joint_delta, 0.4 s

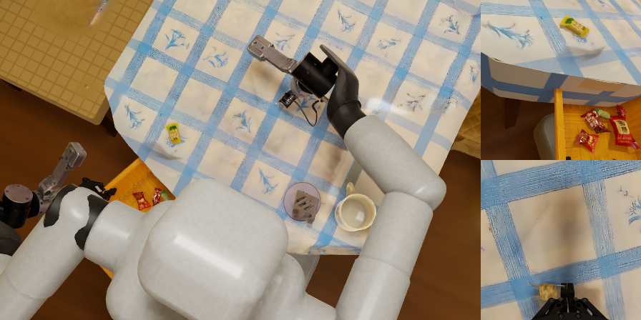R joints 76 1 -113 -55 62 48 24, 465 48 10, 9 16 -98, 97 -23 5, 1. L joints 63 16 -30 -96 -15 3 -55, 66 339 -55, 50 -48 -72, -35 -87 33, 4. Camera 46 -26 1400, 16 8 -98, 45 -89 0

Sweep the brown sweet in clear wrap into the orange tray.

R429545620380626625281501 L500500500500500500500496
